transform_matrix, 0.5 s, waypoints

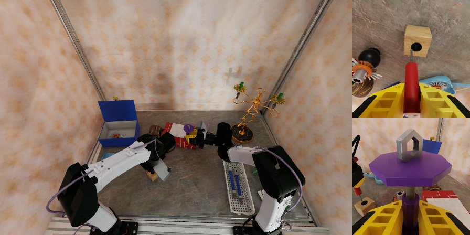R 384 -10 198, 25 97 -8, 97 -25 1, 16. L 252 164 137, 23 22 -95, -79 62 -5, 15. Camera -86 24 823, 69 3 -72, 4 -100 -1
right matrix: 0.013 0.969 0.247 0.384 0.075 -0.247 0.966 -0.010 0.997 0.006 -0.076 0.198; gripper: 0.016
left matrix: -0.572 -0.786 0.234 0.252 -0.757 0.615 0.220 0.164 -0.317 -0.052 -0.947 0.137; gripper: 0.015

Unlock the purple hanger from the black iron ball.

right matrix: 0.022 0.968 0.249 0.385 0.079 -0.250 0.965 -0.010 0.997 -0.002 -0.082 0.196; gripper: 0.000
left matrix: -0.578 -0.781 0.237 0.252 -0.722 0.625 0.298 0.174 -0.381 0.001 -0.925 0.129; gripper: 0.000
